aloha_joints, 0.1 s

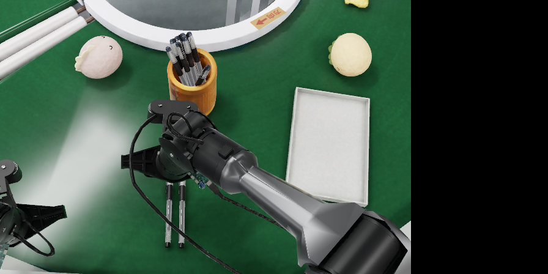R joints 45 118 -95 1 55 44, 326 45 87, 19 20 -96, -6 98 19, 45. L joints -14 75 -36 13 46 -38, 227 286 76, 23 12 -97, -30 95 5, 9. Camera 7 -9 850, 45 -1 -89, 0 -100 2
[-0.246, 1.309, -0.628, 0.230, 0.801, -0.658, 0.11, 0.778, 2.065, -1.653, 0.019, 0.956, 0.760, 0.55]

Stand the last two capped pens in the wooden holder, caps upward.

[-0.246, 1.309, -0.628, 0.230, 0.801, -0.658, 0.11, 0.793, 2.167, -1.757, 0.021, 1.160, 0.804, 0.56]
